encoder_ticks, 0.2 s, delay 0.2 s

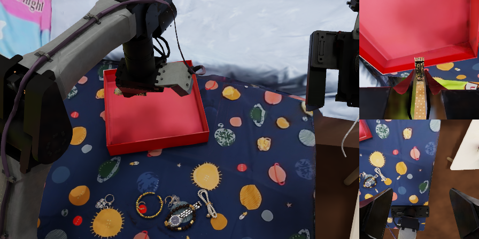R joints -12 84 110 -87 -5 -11, 274 -279 306, 49 0 -87, 0 -100 1, 87. L joints -23 127 122 -83 -1 71, 406 97 117, 3 0 -100, -100 7 -3, 11. Camera -47 -71 708, 55 7 -83, 12 -99 0
1912,3009,3299,1064,1986,1924,87,1783,3497,3433,1107,2037,2857,11

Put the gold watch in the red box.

1912,3009,3299,1064,1986,1924,87,1838,3590,3405,1386,2037,2825,0
